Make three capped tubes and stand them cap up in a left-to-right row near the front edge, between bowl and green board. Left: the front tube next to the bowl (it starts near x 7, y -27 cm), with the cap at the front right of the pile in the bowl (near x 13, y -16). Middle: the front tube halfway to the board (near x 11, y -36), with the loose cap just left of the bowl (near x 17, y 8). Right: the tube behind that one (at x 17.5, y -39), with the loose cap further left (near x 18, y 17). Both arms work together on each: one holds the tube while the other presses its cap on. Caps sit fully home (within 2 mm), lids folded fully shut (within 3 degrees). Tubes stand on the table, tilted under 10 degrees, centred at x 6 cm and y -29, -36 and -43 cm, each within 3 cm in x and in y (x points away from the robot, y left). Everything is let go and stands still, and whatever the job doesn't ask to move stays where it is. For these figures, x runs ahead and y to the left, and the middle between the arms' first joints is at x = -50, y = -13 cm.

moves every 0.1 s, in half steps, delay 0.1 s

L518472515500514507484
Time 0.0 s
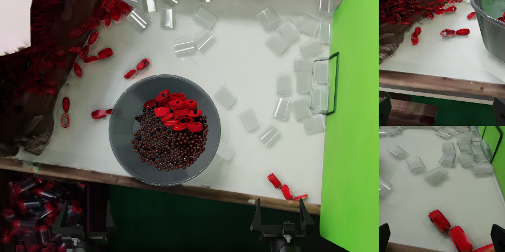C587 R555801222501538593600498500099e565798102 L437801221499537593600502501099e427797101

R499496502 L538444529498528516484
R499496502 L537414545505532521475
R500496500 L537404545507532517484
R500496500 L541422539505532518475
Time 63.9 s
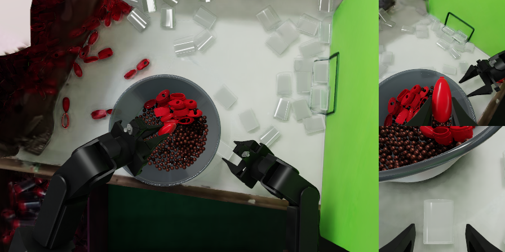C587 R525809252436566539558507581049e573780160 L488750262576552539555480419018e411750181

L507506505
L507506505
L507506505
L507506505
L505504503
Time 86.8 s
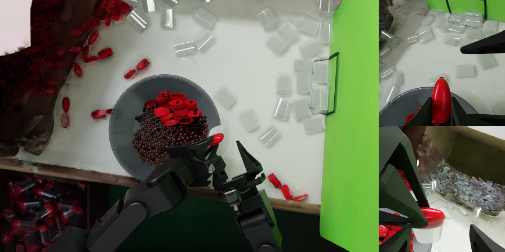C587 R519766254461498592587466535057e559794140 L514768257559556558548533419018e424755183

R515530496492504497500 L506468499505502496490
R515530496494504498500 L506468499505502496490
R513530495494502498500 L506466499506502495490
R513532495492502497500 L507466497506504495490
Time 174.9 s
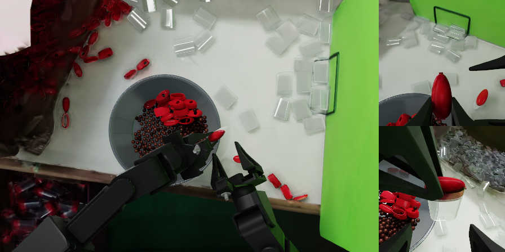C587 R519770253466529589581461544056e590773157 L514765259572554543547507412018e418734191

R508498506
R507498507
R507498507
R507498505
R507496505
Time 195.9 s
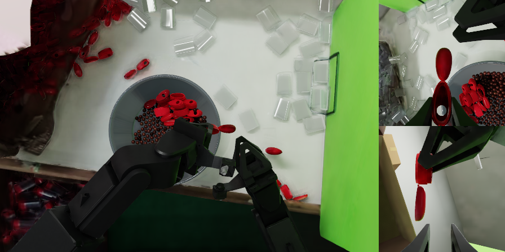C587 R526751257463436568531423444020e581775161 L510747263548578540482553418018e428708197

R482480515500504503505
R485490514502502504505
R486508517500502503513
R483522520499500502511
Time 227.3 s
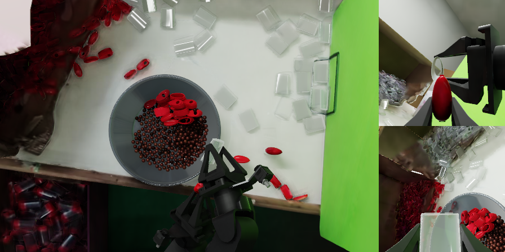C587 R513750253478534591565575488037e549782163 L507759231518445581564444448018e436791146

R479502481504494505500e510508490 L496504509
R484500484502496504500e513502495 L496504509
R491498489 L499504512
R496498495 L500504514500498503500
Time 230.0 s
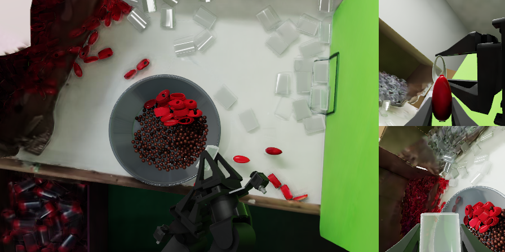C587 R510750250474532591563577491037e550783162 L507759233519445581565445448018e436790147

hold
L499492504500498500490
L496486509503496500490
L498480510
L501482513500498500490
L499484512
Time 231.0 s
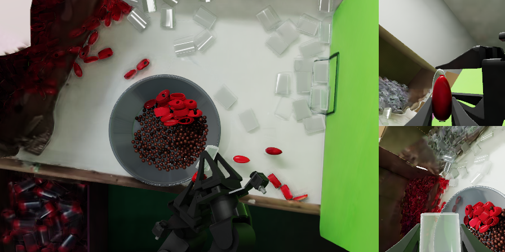C587 R510750250474532591563577491037e550783161 L506755237517444581567446449018e437789150

hold
hold
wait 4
L500500500502498501490
L499502502
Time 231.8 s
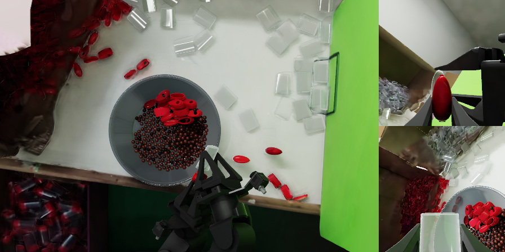C587 R510750250474532591563577491037e550783161 L506755237516444581567446449018e437789150

L499504504
L500506507
L499504504
hold
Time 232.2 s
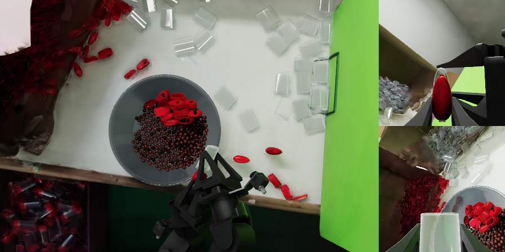C587 R510750250474532591563577491037e550783161 L506756237516444581568447450018e437789150

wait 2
L500496503
L502494504501498498490
L503494507
L504496508
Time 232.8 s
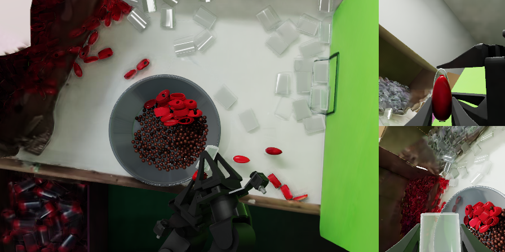C587 R510750250474532591563577491037e550783161 L506755238516444581568446450018e438789151

L501496508
L500496507
L499498504
hold
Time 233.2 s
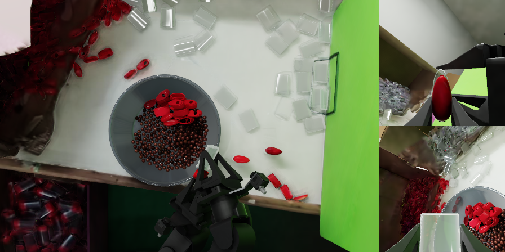C587 R510750250474532591563577491037e550783161 L506755239515444581568446450018e438788152

hold
L500496503
L500498503
L500496503
L500496503e494494508
L500496503
L502496501
hold
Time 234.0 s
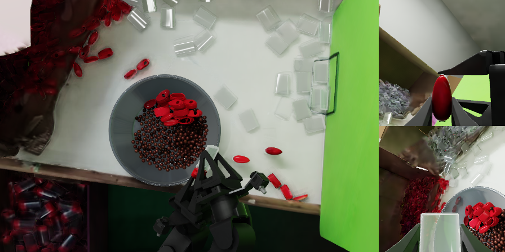C587 R510750250474532591563577491037e550783161 L505754239513443581568446450018e438788152

L498504499
L498504499
L498504499
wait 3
L504502498
L506500499506500499490
L503500502508496496490
L501500508509492494490
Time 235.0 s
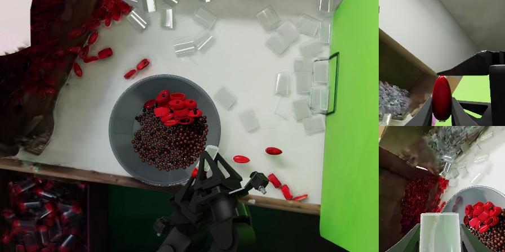C587 R510750250474532591563577491037e550783161 L506754239513441580568446450018e439787153

L503500510507490490490
L509500511508490489490
L512500511510490492490e527488521
L510502514510490500490e520484527
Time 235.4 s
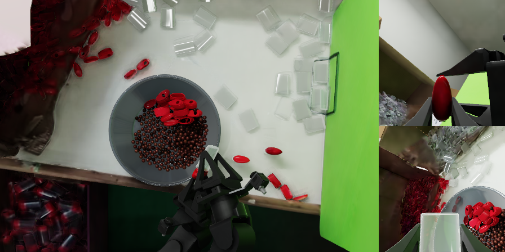C587 R510750250474532591563577491037e551783161 L506754240504435576567446449018e442787155

L507500515507492497490
L506500512503494492490
L509500511
L508498510
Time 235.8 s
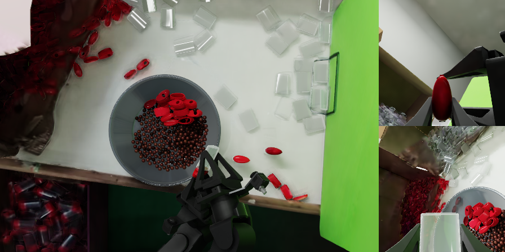C587 R510750250474532591563577491037e551783161 L506754240499430572568447449018e445785158

L506498509e502492514
L504498505e502492511
L499500502499500504490
L497504498498502506490
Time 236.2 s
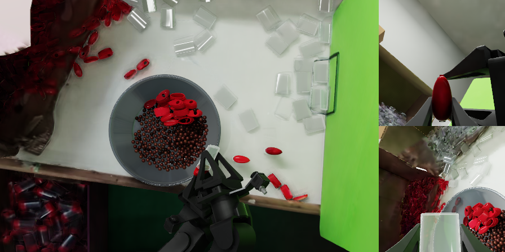C587 R510750250475532591564577491037e551783161 L507754241498431572567446450018e445784159

L495506497
L495504497
L497502498
L496502499
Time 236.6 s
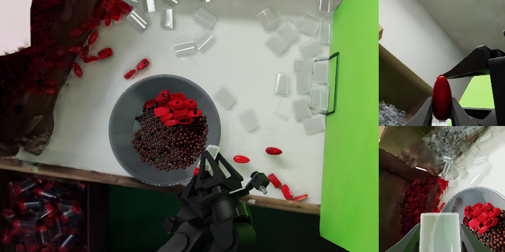C587 R510750250475532591564577491037e551783161 L507754241500431573568447449018e444784159

L496502499
L496502499
L496502499
L496502499
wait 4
L500498503498500496490
L501494508499500492490
L506494509500500493490
L508494510
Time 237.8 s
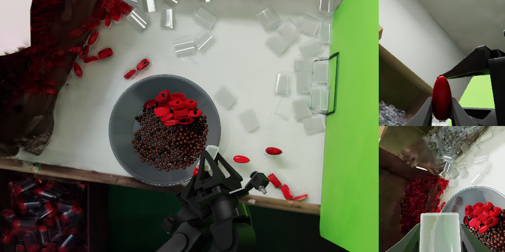C587 R510750250474532591563577491037e551783161 L507754241500431573567447449018e444784159

L509496511
L509496509e510492514
L508500503
L506502499
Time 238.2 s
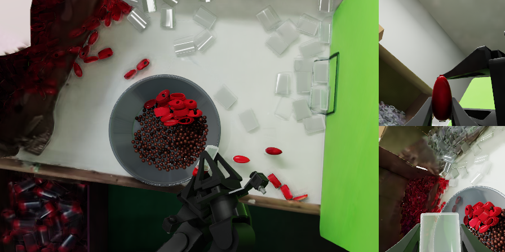C587 R510750250474532591564577491037e550783161 L506754241499431572567445449018e444784159

L505504493497500500490
L502502494
L501502496e493494507
Le490492510
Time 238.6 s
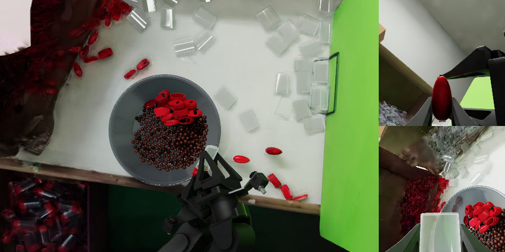C587 R510750250474532591564577491037e550783161 L506754240498432573567445451018e444784159

hold
L503498502
L505498503
L505498503
L505498503
L503500502
L503500502
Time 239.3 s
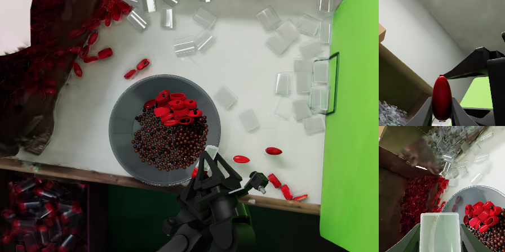C587 R510750250474532591563577491037e550783161 L506754240498432573567445451018e443784160

L503498502
L503498502
L503498502
L503498502
L503498502
L503498502
L503498502
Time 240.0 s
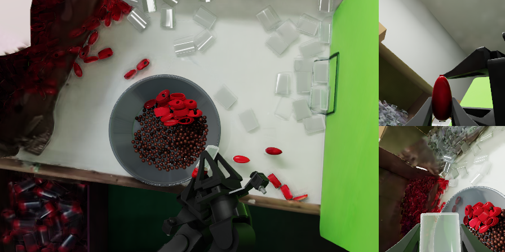C587 R510750250474532591563577491037e550783161 L506754240498432573567445451018e443784160

hold
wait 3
L504498505
L504494508501500498490
L503494510
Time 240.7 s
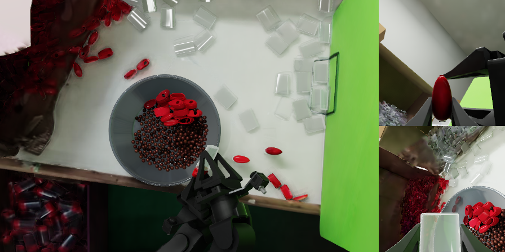C587 R510750250474532591563577491037e550783161 L506754240498432573567445450018e443783160

L501496508
L501494508
L503496507
L504496505
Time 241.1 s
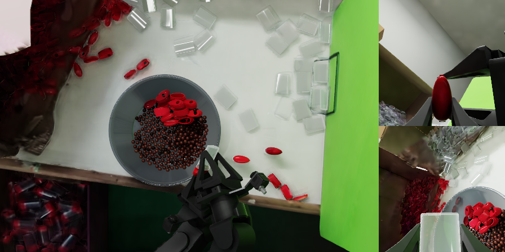C587 R510750250474532591563577491037e551783161 L507754241499431573567446449018e443782161

L504496505e504492512
L504496505e504492512
L501496506
R494500498 L499496504
R494500498 L498494506
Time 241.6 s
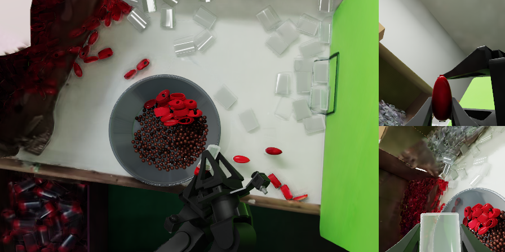C587 R511750251475532591564577491037e551783161 L507754241498432573567445450018e443782162

R494500498 L498494506
R494502498 L499496504
R491502499500498500520 L499496504
R488502499500498500520 L500496503
R495500489498498499512 L500496500
R501498478e522496503 L501494498
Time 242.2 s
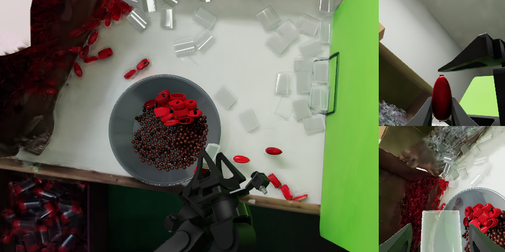C587 R510750250474532591563577491055e551783161 L507754242499432573567445450018e443782163

R507490473e529496501 L501494498
R512490472 L501494498
R510488473 L501494498e498492510
R506492470 L501494498e496490512
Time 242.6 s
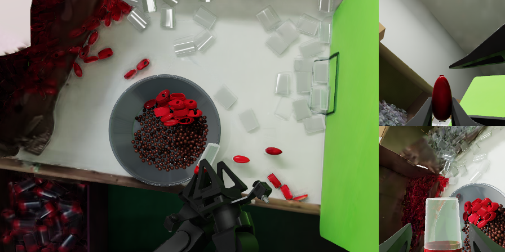C587 R511748245474532591563577491056e555783161 L507754242498433574567444451018e442781163

R511502474513494492500 L504494501499514512490
R516510477526486487500 L493506510492524521490
R524536480520486485500 L483504507493524524490
R531538490519490484500 L488492506494524523490
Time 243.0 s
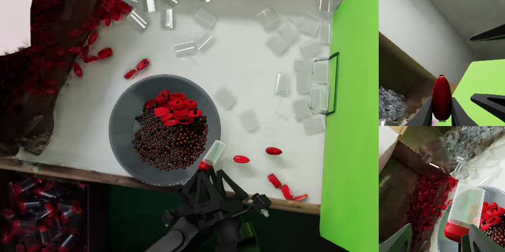C587 R511747240467521592568573508056e560786155 L508757244514438578567449447018e437779165

R523528495522490483500 L503484500493526520490
R524536497518490481500 L501484498495526521490
R518544498514490480500 L496488502494524523490
R521548505513492478500 L495492507493522524490
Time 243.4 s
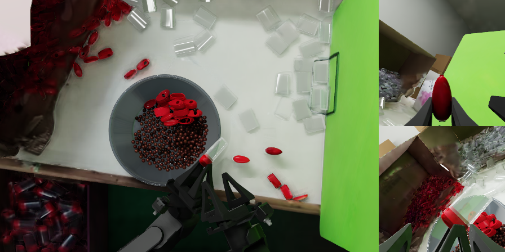C587 R513749238459508591574561528056e571788146 L509759246539450578565456439018e425773168

R515548506512490476500 L499488504496522524490e458470512
R519550511510492475500 L502488501494520525490e462470512
R515548513508492474500 L499490504494518525490
R515546513508494474500 L498484506497520525490
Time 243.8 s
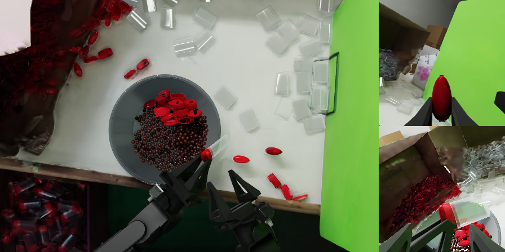C587 R515754238453503588580544541056e582786143 L509762249559468574564463433018e417767171

R516540516510496473500 L499488509496518527490
R515538518508496471500 L498498510495516528490
R513532519507496469500 L499500509495516528490
R515526523507498469500 L499498512495514531490
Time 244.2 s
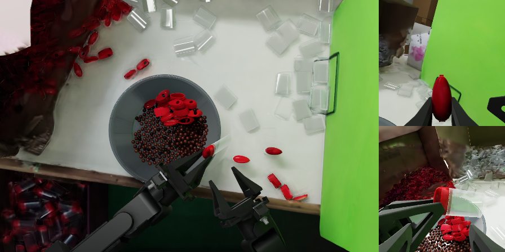C587 R517760239449505586584525548056e590782143 L511762251574486566561472426018e411757176

R513528524507498469500 L497500518495514531490
R513530524506498467500 L496500519495514531490
R513530524503500468500 L498502520497510532490e501462520
R515526528504504466500 L503502517497510532490e505466521
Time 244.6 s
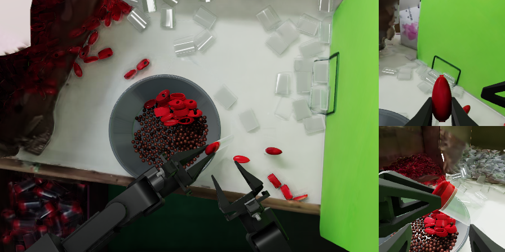C587 R518764242449511585586503551056e594777147 L512763253582509556557482420018e410747182

R510524527504504466500 L507502515499512533490
R510522527503504465500 L510496517501512533490
R512522528501506464500 L514494515501512533490
R513522531503508465500e495484528 L522500511500512534490
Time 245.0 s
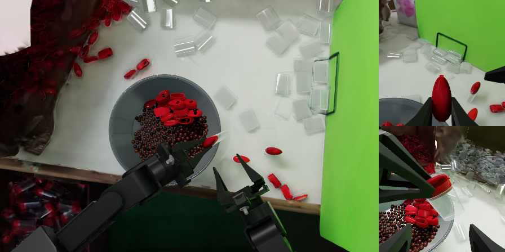C587 R520767246455521587585480549056e596773152 L510765256581532550554494416018e411738186

R507522535501510464500e487488532 L526500508500512534490
R501526537498510464500 L525498510502512536490
R489512526500504483500 L521494508503508520490
R494506513 L518492503
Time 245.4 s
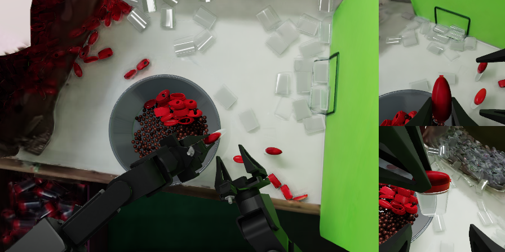C587 R521770252466529589580459544056e595770157 L512766259573552544548506413018e416730191

R502510504 L512500496e506512499
R502510504 L512502494e506514499
R502510504 L515504493
R502510504 L516500492
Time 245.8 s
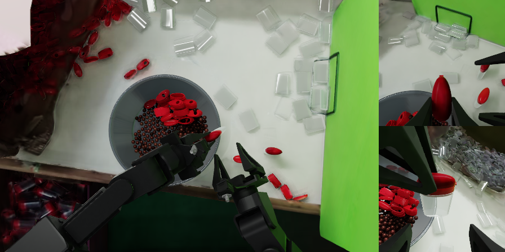C587 R520770252466529589580459544056e594769159 L512766259572554544548507412018e417729192

R502510504 L516498494
R500506503 L517498493
L516498494
L517498493
